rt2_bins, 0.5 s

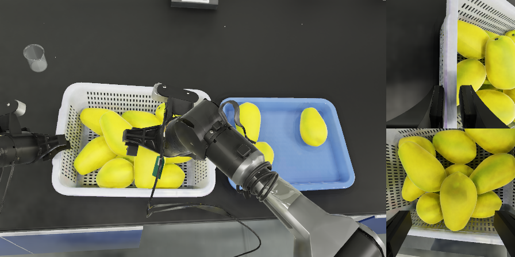R 266 -55 189, 23 21 -95, -2 -97 -22, 82. L 302 150 105, 38 -54 -75, -3 -82 57, 15. Camera -3 -1 859, 42 -17 -89, -6 -99 16

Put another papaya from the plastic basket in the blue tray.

0 136 131 76 149 114 119 39 128 128 128 128 128 128 255
